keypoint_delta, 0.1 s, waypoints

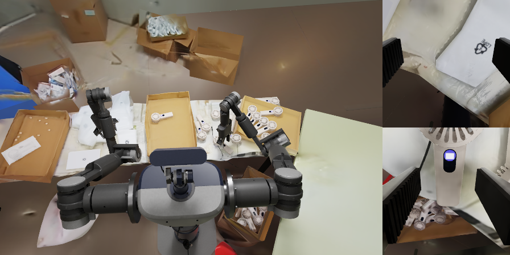R 210 1248 596, 13 98 -12, 68 0 73, 48. L -471 1175 621, -2 100 -6, 73 6 68, 74. Camera 1318, 0 87 49, 100 0 0

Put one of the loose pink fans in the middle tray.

R505505497497500496504500501 L500500500500500500500500500
